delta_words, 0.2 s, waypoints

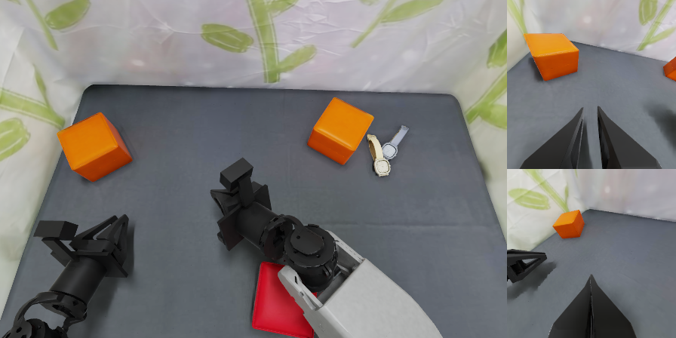R -67 459 139, -69 46 56, 71 26 66, 0. L -250 489 97, 13 45 88, 98 -20 -5, 21. Base. Camera 552, 0 92 39, 100 -1 0

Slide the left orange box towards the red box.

R left 22 down 3 away 18 ccw 2 L left 17 up 2 away 9 ccw 2 close 4 B500500500
